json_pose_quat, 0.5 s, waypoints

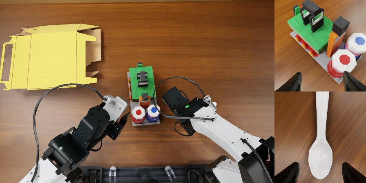R 202 -181 42, 16 -28 -95, -86 -51 1, 52. L 205 76 177, 60 -48 -64, -63 -78 -2, 51. Camera 28 21 917, 31 0 -95, -1 -100 0
{"right": {"position": [0.202, -0.181, 0.042], "rotation": [0.083, 0.858, -0.487, 0.141], "gripper": 0.052}, "left": {"position": [0.205, 0.076, 0.177], "rotation": [0.135, 0.852, -0.305, 0.403], "gripper": 0.051}}

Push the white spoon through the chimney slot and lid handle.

{"right": {"position": [0.204, -0.183, 0.020], "rotation": [0.082, 0.856, -0.489, 0.149]}}
